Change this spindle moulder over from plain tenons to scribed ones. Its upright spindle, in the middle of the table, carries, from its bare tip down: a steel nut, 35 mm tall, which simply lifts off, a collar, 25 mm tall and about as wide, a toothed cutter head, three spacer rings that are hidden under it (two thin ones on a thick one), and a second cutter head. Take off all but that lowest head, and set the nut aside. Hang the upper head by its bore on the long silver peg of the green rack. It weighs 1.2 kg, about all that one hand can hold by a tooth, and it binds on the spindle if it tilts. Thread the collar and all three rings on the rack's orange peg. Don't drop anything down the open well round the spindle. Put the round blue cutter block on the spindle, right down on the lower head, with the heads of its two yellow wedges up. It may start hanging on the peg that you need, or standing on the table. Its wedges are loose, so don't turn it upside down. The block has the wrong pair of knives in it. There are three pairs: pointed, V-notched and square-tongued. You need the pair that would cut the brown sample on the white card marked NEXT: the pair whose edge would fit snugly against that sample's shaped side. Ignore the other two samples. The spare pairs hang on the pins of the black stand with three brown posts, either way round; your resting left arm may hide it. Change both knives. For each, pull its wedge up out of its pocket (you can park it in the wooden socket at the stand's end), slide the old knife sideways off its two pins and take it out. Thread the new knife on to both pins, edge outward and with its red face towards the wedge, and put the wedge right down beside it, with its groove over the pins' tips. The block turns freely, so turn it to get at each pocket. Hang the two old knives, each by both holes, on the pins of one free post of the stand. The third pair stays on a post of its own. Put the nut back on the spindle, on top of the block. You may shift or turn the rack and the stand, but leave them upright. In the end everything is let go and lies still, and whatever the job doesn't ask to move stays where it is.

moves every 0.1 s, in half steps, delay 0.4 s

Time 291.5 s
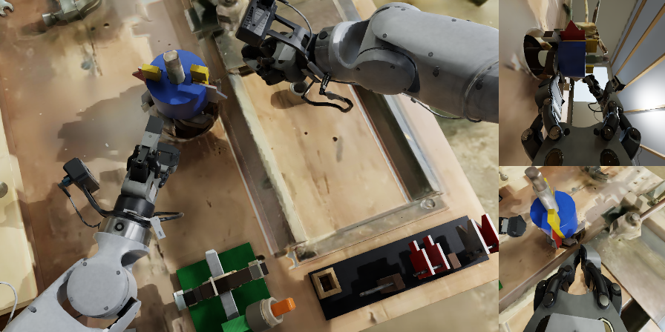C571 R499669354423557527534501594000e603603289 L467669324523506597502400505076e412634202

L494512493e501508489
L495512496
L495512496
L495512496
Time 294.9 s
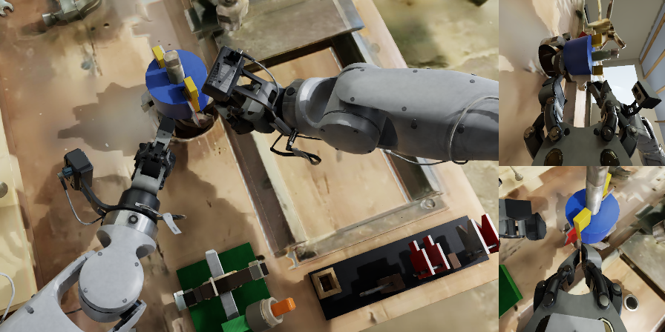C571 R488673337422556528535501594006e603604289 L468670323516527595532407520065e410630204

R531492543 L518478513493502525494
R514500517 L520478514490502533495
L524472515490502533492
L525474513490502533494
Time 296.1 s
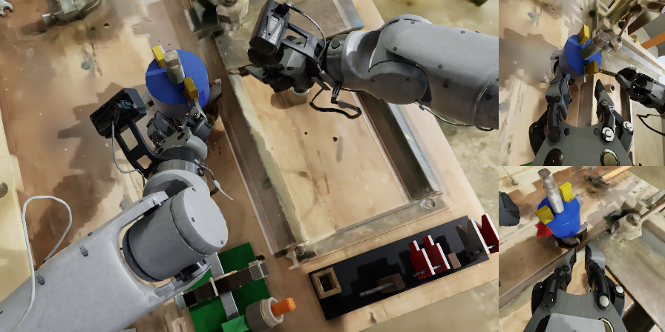C571 R500668352417550526530500595015e607604288 L476664328490555583579454540042e420620228

L507490508492500523495e553430533
L514482513494502523500e563420535
L504484511500502515500
L505486509499500513495
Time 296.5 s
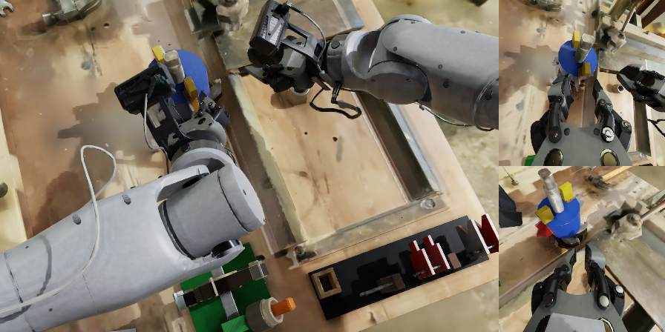C571 R500668352417550526530500595015e607604288 L478661330479558579587474542035e428598241

L506492505494500517495e552452517
L513486510493502521500e569438518
L506484511496502518500
L503488508500500509500
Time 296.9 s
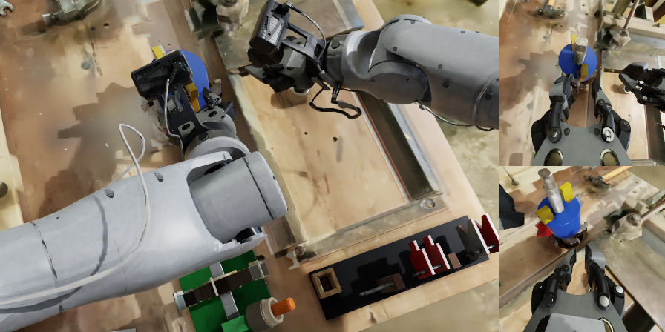C571 R500668352417550526530500595015e607604288 L480660332472558576589487543030e437587246

L501496503e514486502
L502496501e511486501
L501494503
hold
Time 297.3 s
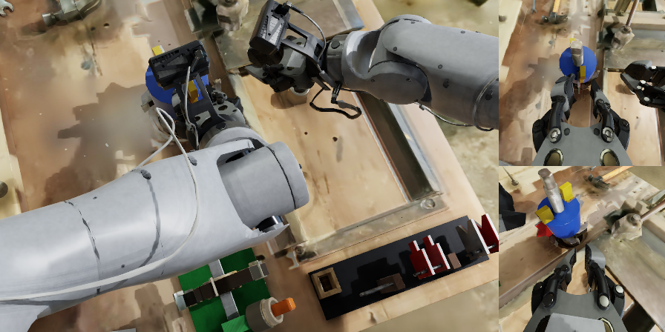C571 R500668352417550526530500595015e607604288 L481658333465558574590499543027e447580249

hold
hold
hold
hold
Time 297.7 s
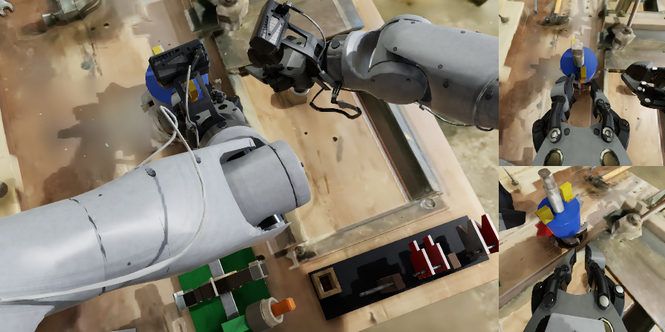C571 R500668352417550526530500595015e607604288 L481658333465557574590500543027e449578249

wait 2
L497510512500496500500
L491520524500492500500
L488528525500492500500e539504511
L487528523500494500500e543496511
L486518522
L484514521
L491512511499498502473e519496502
L497508501497498501473e517494501
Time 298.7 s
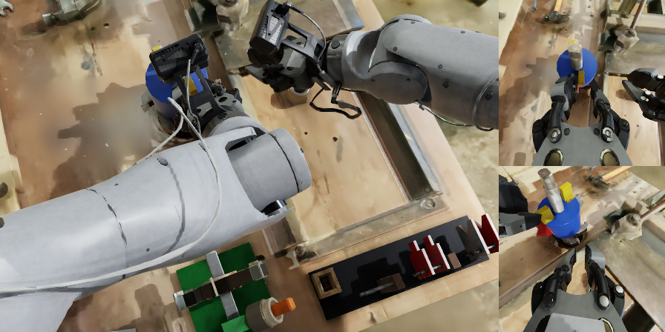C571 R500668352417550526530500595015e607604288 L480662337462558573588499547027e453579251

L500500500499500502485
L500500500500500500488
L500500500500500500488
L500500500500500500488
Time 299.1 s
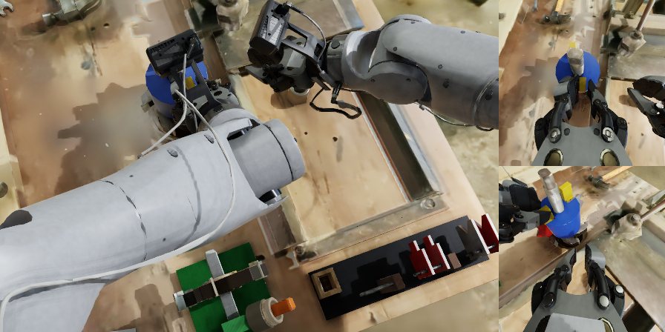C571 R500668352417550526530500595015e607604288 L478664340461557572588500548014e457579252

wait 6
L500490500
L500480500
L499466502e519458491
L500460500e526448487
L499454502
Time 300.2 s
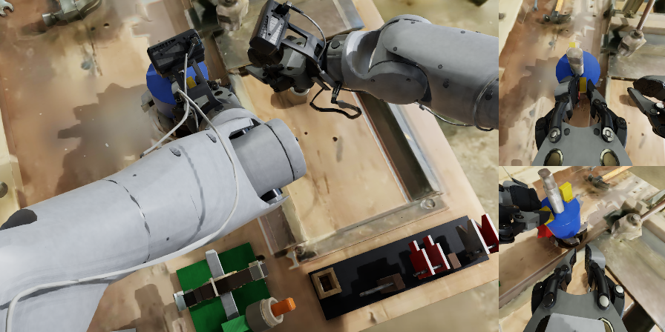C571 R500668352417550526530500595015e607604288 L478664340461557572588500548013e458578252

L498458499
L498458499e521454483
L500456500e526450481
L498450499
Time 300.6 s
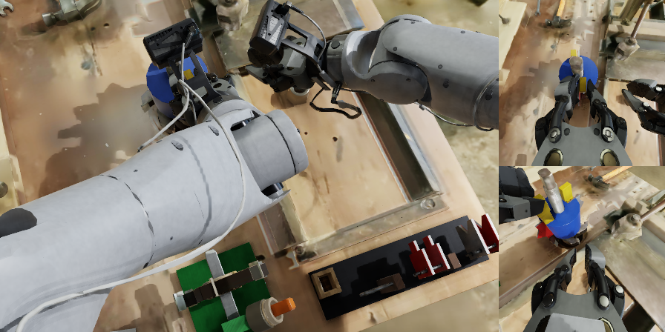C571 R500668352417550526530500595015e607604288 L478658341461558572588500548013e460572250

L496452498502502501490
R489498486494512493500 L485468471504518500490
R479496473488524488500 L476480447509532500490e454436451
R465488456486524487500 L462496430506536501490e444442446
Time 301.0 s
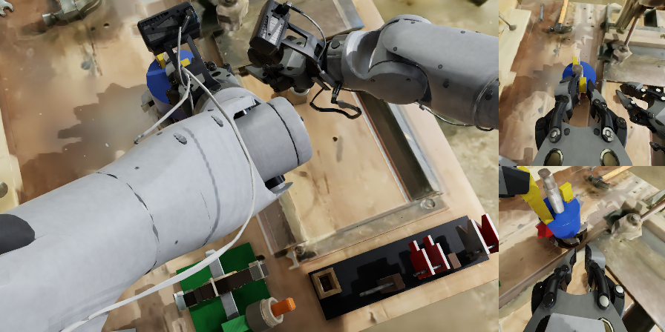C571 R500668352417550526530500595015e607604288 L478650341461558572588500548013e462563247

R465486456489524486500 L461496432507536503490
R462486454489524486500 L461506436508534502490
R462486454489526486500 L463516441508534502490
R462486454489524486500 L460532449506534501490
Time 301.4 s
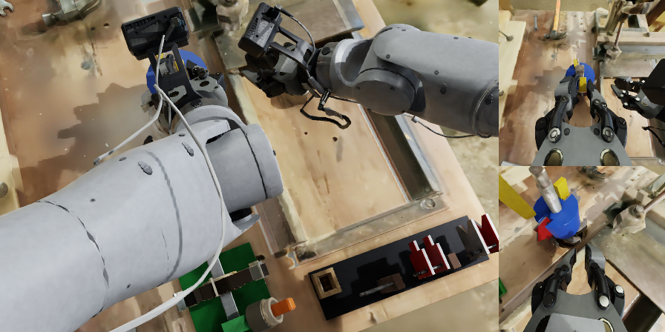C571 R499669350425557533542503591015e607603288 L477644334474554580594497533013e457555240

R461488451488524488500 L458542452506534501490e442518482
R462488454486526487500 L457554459506534501490e443532494
R460488453487524485500 L457566460504534500490
R462488458491522487500 L459564466504530502490
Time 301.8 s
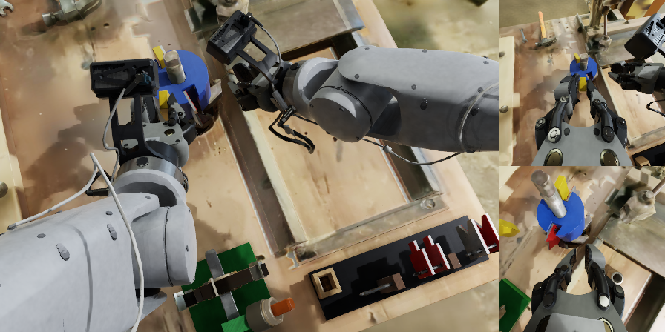C571 R494668343440567543561504579015e601599289 L471645323497548588600497505013e445550232

R467488465492518490500 L461552474504522502490
R475492473493516492500 L471542478504520500490
R482492485495508496500 L480526486502510501490
R485496484495506496500 L481522489502508501490
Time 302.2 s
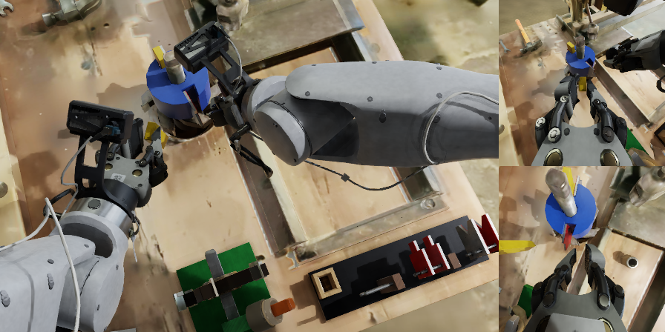C571 R488667335456577547576504565015e591596291 L466654315522542588597497477013e436555231

R491496487495508496500 L489518491503510499490e480522500
R487494485497508497500 L481524489500508500490e478522499
R490494489497508497500e474478495 L486518492500508500490
R490496489497506497500e474474495 L488516492502506501490
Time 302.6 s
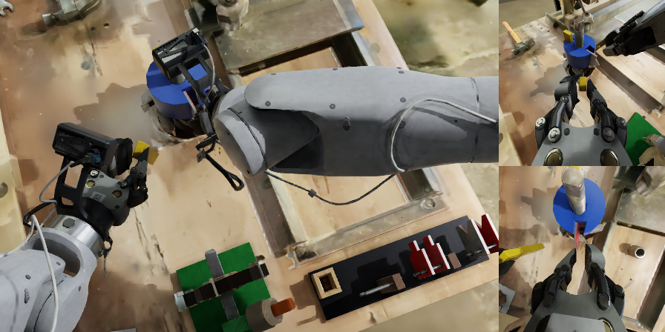C571 R485666331465581547582502557015e582595291 L462661312533540586594499465013e432561233

R493494497 L490514493502506501490
R494496495499504497500 L490514493500506500490
R494496493497506497500 L487512494501504498490
R493496492 L490512493501504498490
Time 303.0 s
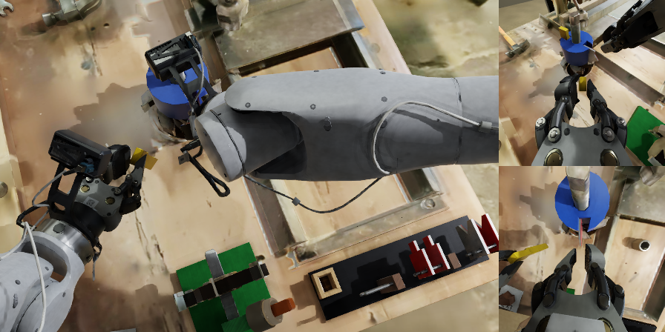C571 R483666328470584546586502552015e578593290 L460664310539538584591500458013e430564233

R494496495e487482494 L494510495
R497498497e491482496 L495504498
R501496503 L496502498
L496502498
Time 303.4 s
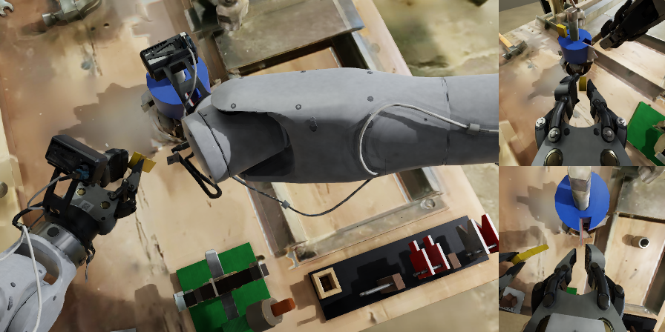C571 R482665328474585546587500549015e575591290 L459666309543537582589500454013e429566233

L496502498
L496502498
hold
hold
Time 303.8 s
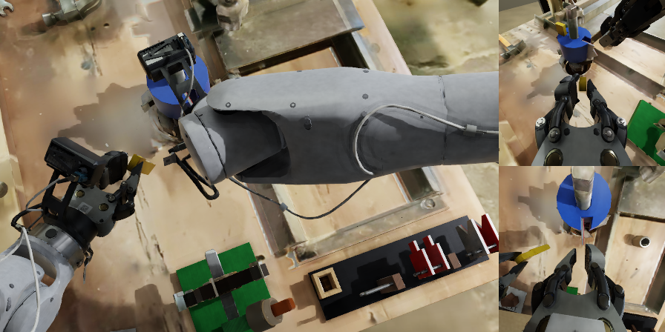C571 R482665327474585546587500549015e573589289 L458666309544537582588500453013e428567234

hold
hold
R497516507
R495532515
R495540520
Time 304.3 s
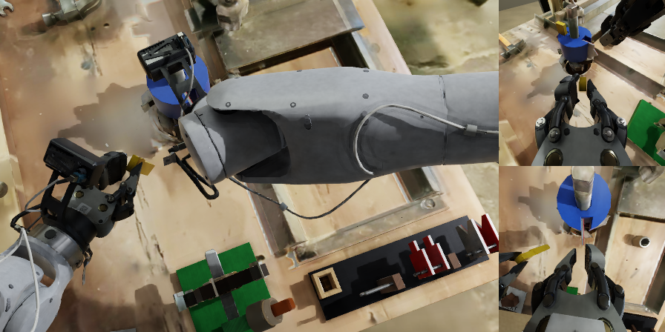C571 R482665327474585546587500549015e573590289 L458666309543537582588500453013e428567234

R497536516
R498522510e485494495
R496518509e485488495
R496512514
R498510510
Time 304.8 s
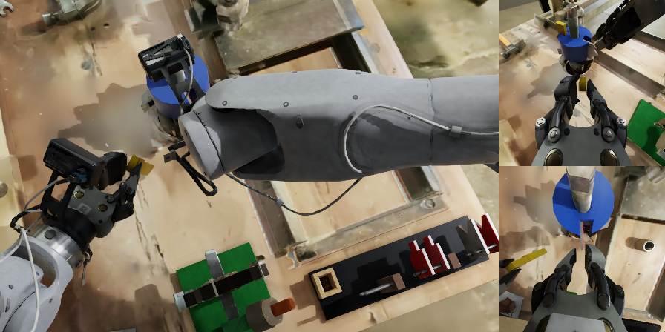C571 R481669330473585546587501549015e572592289 L458666308543537582588500453013e428567234

R498508504500500500484
R499504502500498500484
R499502502500500500494
hold
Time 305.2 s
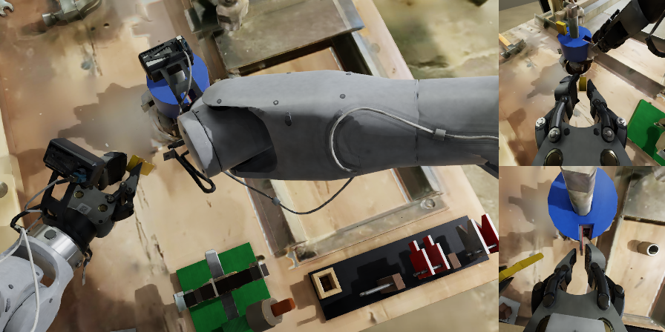C571 R480673332474585546587500549015e569591288 L458666309543537582588500453013e428567234

hold
hold
R504500502496500498496
R507498503494500495496
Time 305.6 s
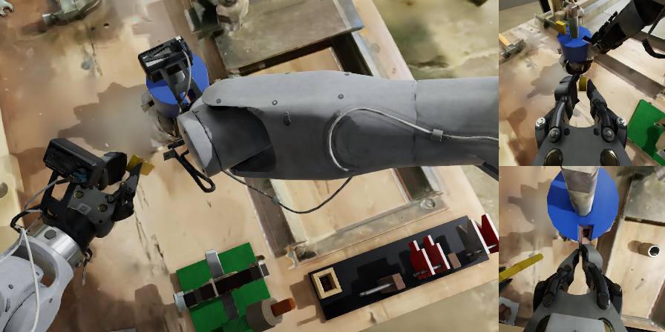C571 R480674332473585546587501550005e569592288 L458666309543537582588500453013e428567234

R510498507e492476494
R510500507e495476496
R514500508
R513500506
R505496502
R503496503
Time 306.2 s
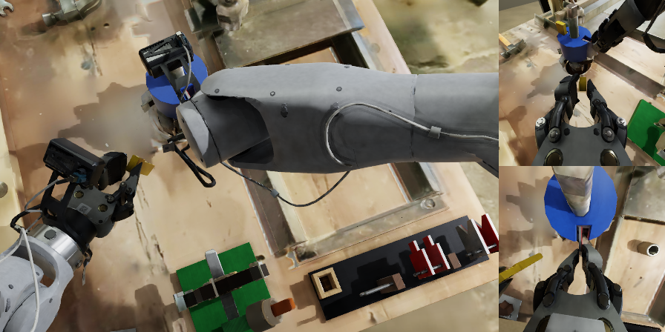C571 R481674333475587543587501549005e568590288 L458666309543537582588500453013e428567234

hold
hold
hold
R507490485501502503496
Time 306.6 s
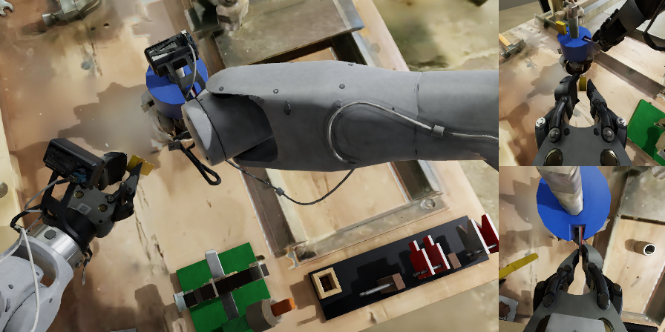C571 R482674333476587544587500549005e568588288 L458666309543537582588500453013e428567234

R512484468501506503496
R522464457
R527448455
R529448460501484503496e545432488
R530458463504468502496e550424483
R538474475507462499496
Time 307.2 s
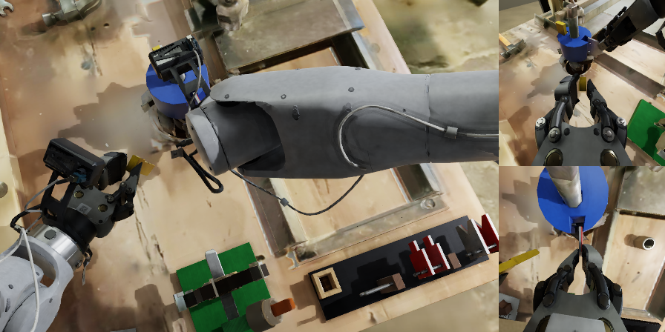C571 R484673331476586545588500547005e570588288 L458666309543537582588500453013e428567234

R531486477504462500496
R531494477501462498496
R529494476503462499496
R531494477503464499496
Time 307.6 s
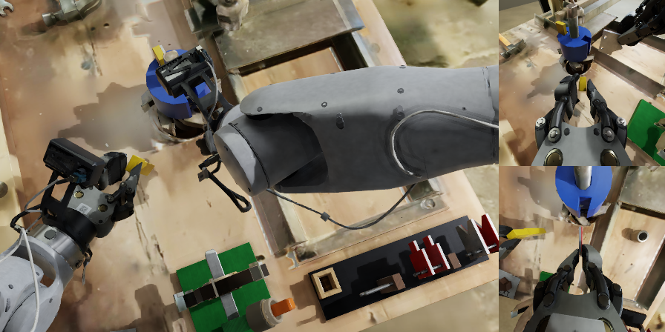C571 R489664321468585541580501560005e580576286 L458666309543537582588500453013e428567234

R530496474500462500496
R529494476502462501496
R528494478503464499496
R529496476501464498496
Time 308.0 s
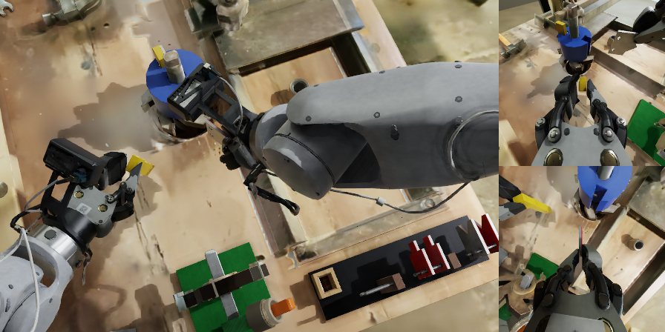C571 R494662315458585532559499580005e589571284 L458666309543537582588500453013e428567234

R529496476502462501496
R529496476502462501496
R526496477501462498496
R526494477503464499496
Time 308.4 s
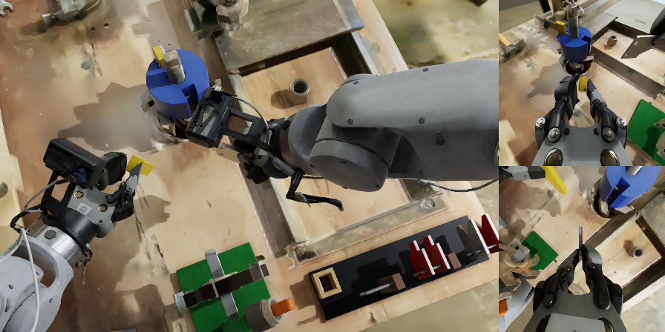C571 R499662309450585519534499594005e597568282 L458666309543537582588500453013e428567234

R527494479502464501496
R526496477500462500496
R525496479500462500496
R524494480502464501496
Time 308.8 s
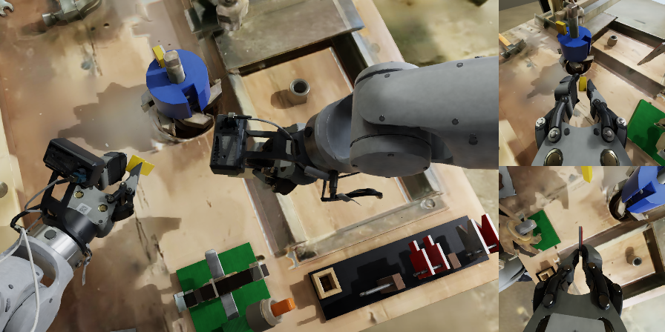C571 R504661304447585505506498600005e603567281 L458666309543537582588500453013e428567234

R524496480502464501496
R525496479502462501496
R524496480502464501496
R521496479500464500496
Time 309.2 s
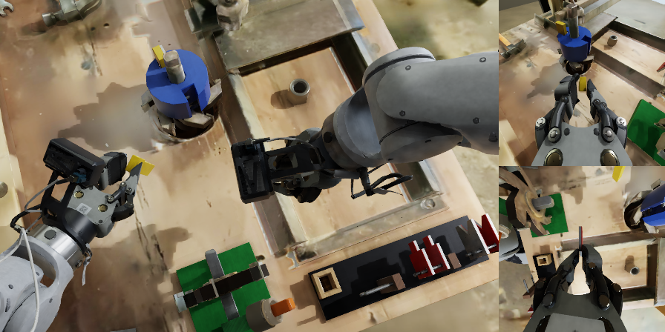C571 R510661298448585490477497597005e607568280 L458666309543537582588500453013e428567234

R522496477500462500496
R522496477502462501496
R522496477502462501496
R519496478500462500496
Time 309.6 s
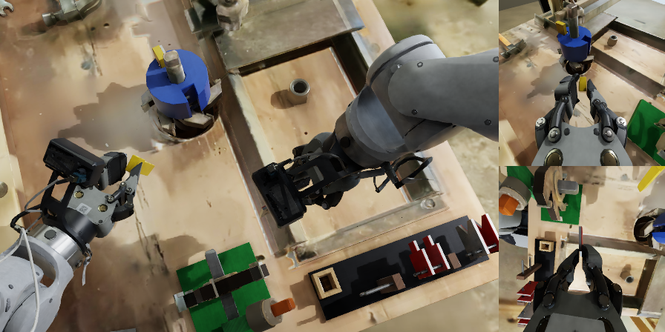C571 R515660293454586477450496587005e609569279 L458666309543537582588500453013e428567234

R519496478499462502496
R520496476499462502496
R529500480503460497496
R525498479503462497496
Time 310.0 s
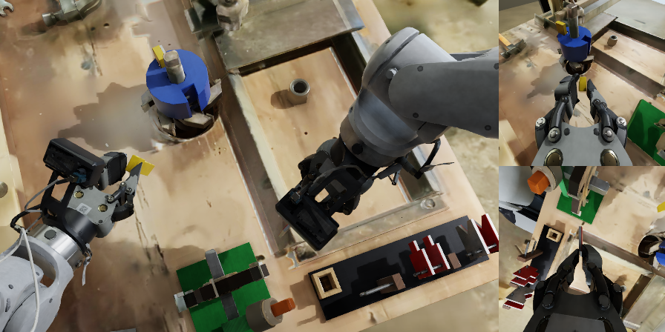C571 R521660287463586466428496569005e610572280 L458666309543537582588500453013e428567234

R523498478501462498496e471478496
R522498475501460498496e470482497
R523498478501460498496
R522498477500460500496
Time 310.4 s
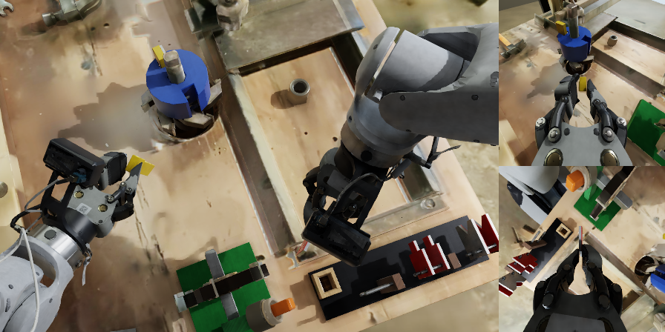C571 R525659282473586456411495546005e605566279 L458666309543537582588500453013e428567234

R517498477500462500496e461472489
R518498475500462500496e449460481
R525498479503460497496
R524500476501458498496
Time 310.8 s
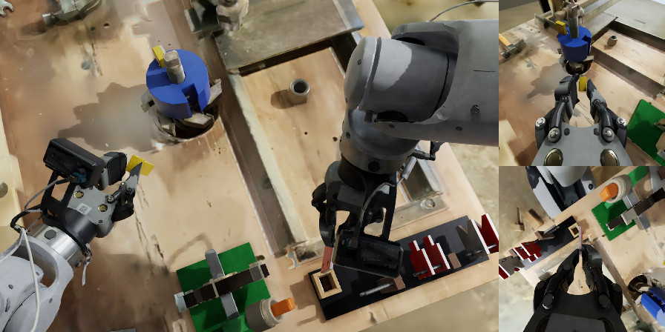C571 R531659277487586451402496519005e600563279 L458666309543537582588500453013e428567234

R523500473500458500496
R518518475500464500496e460486491
R514532480500472500496e460494497
R512530488500482496496
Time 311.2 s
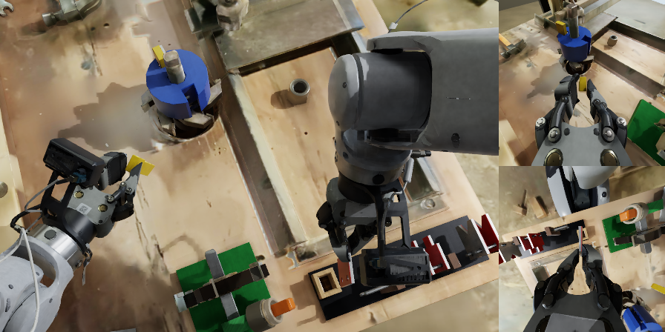C571 R535658273501586449401495491005e593558277 L458666309543537582588500453013e428567234

R506526492499492497496
R500526496
R501524498
R501520498
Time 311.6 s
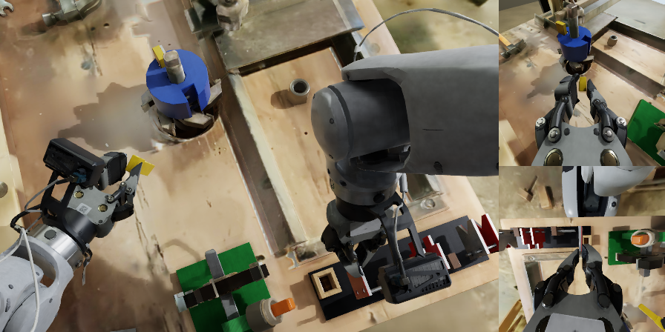C571 R538662269512586451405495469005e587557276 L458666309543537582588500453013e428567234

R498516499
R498516499
R498514499
R498514499
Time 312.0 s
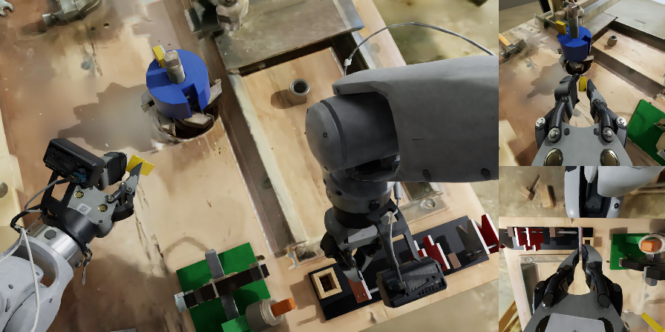C571 R539666268513586451406495467005e585559278 L458666309543537582588500453013e428567234

R498512499
R500508500
hold
hold
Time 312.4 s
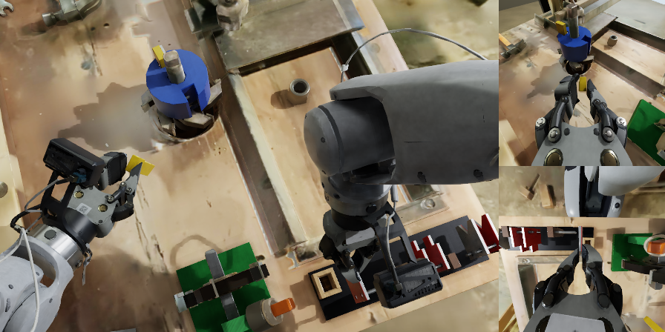C571 R538669268513586451406496467005e584561279 L458666309543537582588500453013e428567234

hold
R498506499
R500512500
R500512500
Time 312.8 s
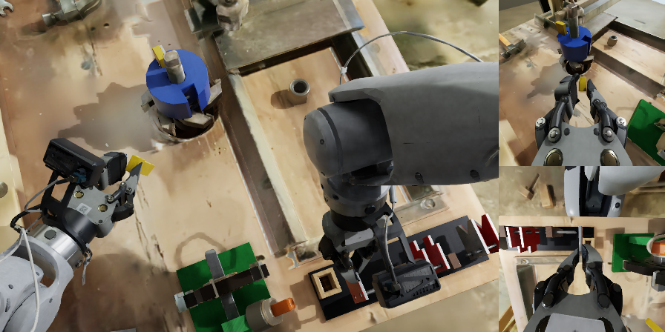C571 R538670268513586451406496467005e584561279 L458666309543537582588500453013e428567234

R500510500
R500512500
R501510498
R501512498
R503512499
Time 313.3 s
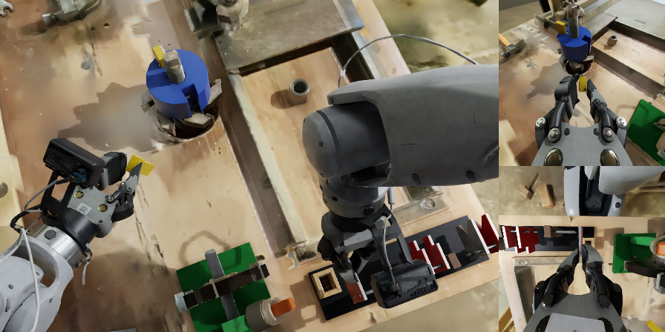C571 R538672268513586451406495467005e583562280 L458666309543537582588500453013e428567234

R503510499
R500510500
R500512500
R500512500
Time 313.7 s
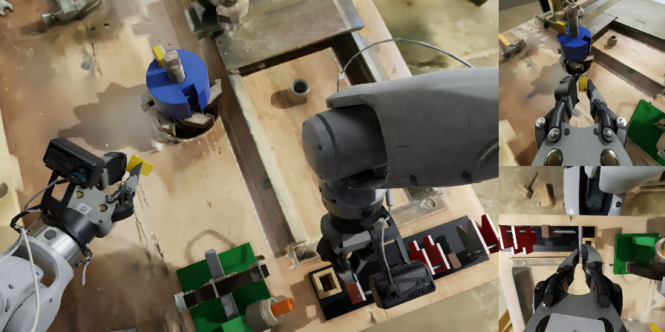C571 R538674268513586451406495467005e583564281 L458666309543537582588500453013e428567234

R504506502
R507502503
R509500504
R510500502
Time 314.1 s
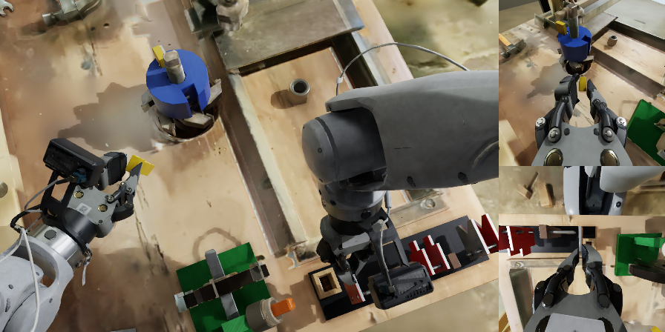C571 R539676268513586451406495467005e583565281 L458666309543537582588500453013e428567234

R511500501
R512500503
R512500503
R514498504
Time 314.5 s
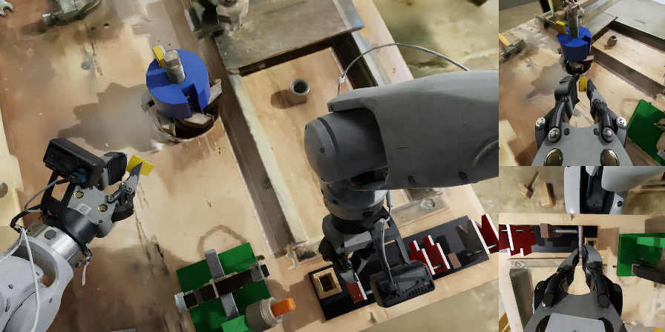C571 R540677269513586451406496467005e583565282 L458666309543537582588500453013e428567234

R514498504
R512498503
R512500503
R514500504
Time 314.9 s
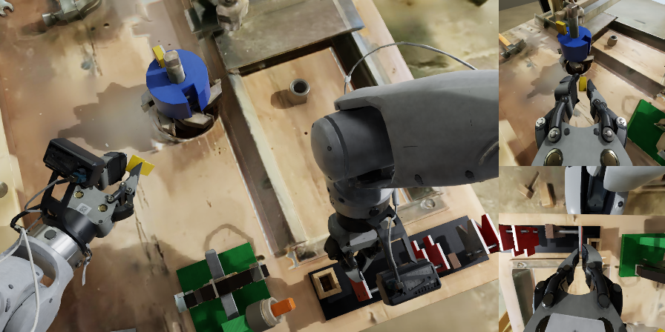C571 R542677269513586451406496466005e584565282 L458666309543537582588500453013e428567234

R514500504
R514498504
R514498504
R512500503
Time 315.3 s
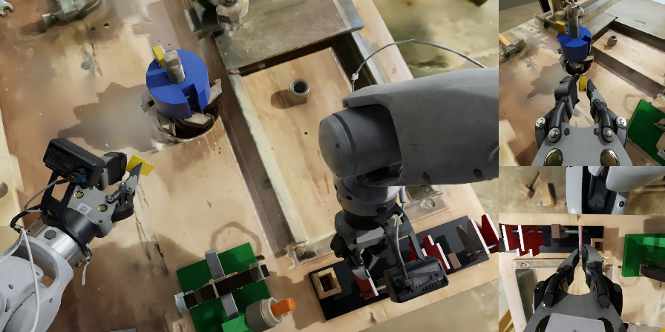C571 R544677270513586451406496466005e586565281 L458666309543537582588500453013e428567234

R512500503
R512500503
R512498503
R514498504
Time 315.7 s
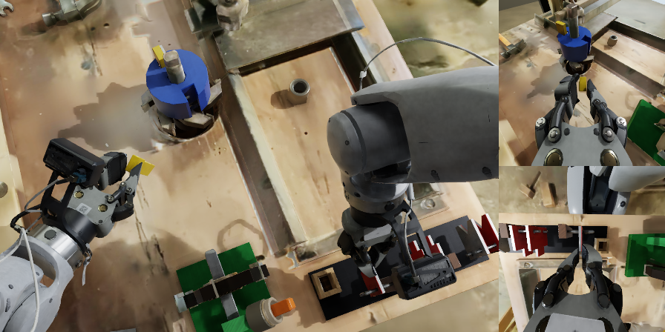C571 R546677271513586451406496467005e587564281 L458666309543537582588500453013e428567234

R514500504
R512500503
R506498501
hold
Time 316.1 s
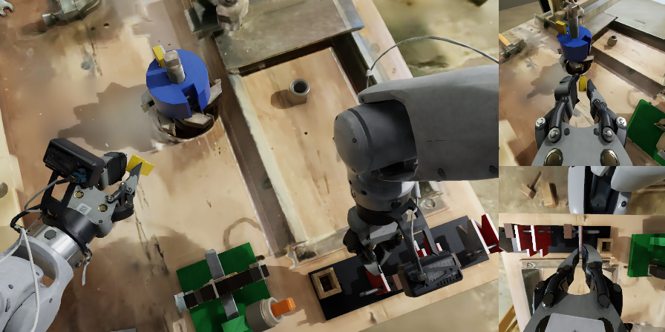C571 R549677272513586451406496466005e589564281 L458666309543537582588500453013e428567234

hold
hold
R501500498502500501514 L511478514496484500490
R499500497502500501509 L522454528493468501490
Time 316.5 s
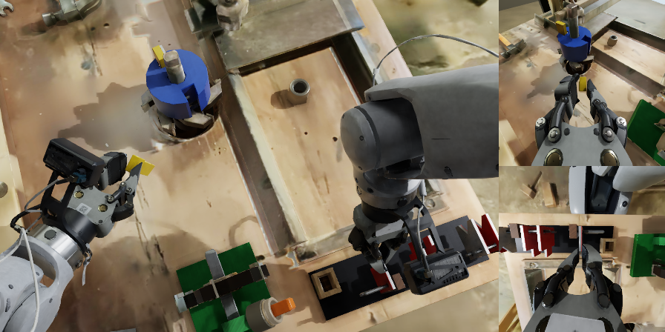C571 R550678272513586451406496467005e590564281 L458666309543537582588500453013e429566233

R498500499500500500506 L542434533494466499490
L543436531492468498490
R495472515 L541436530492468498490e516460479
R492444527 L540434532494468499490e516468483
R514446542 L539444531495470498490
R543464541 L537456530494474499490
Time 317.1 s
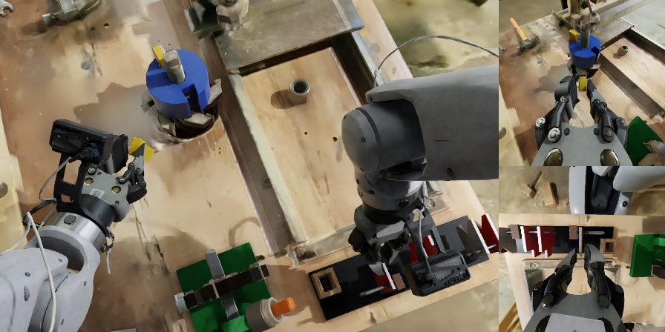C571 R550677272513586451406496467013e590563280 L460659314523542588597498475013e432559231

R550478534 L530466525496480500490
R555484529 L529470529497482501490
R562488528 L525480531496480500490
R568490529498502499500 L528482535496478498490e525512527
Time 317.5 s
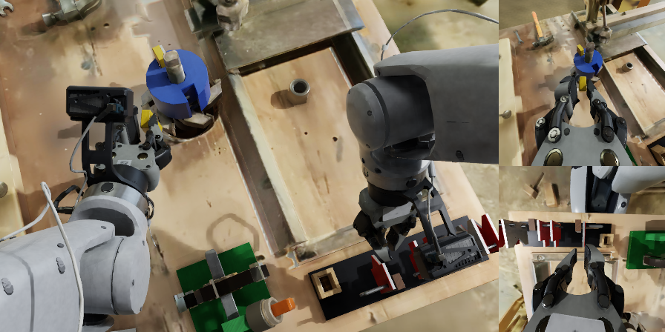C571 R552669277514586451406495466013e592560278 L466649320501548588600497500013e436553229

R542494519e507490490 L519492522496486498490e512512517
R541494521e505488489 L520496524496488498490
R556492526 L516500532496480500490
R566492528 L526498538496480500490
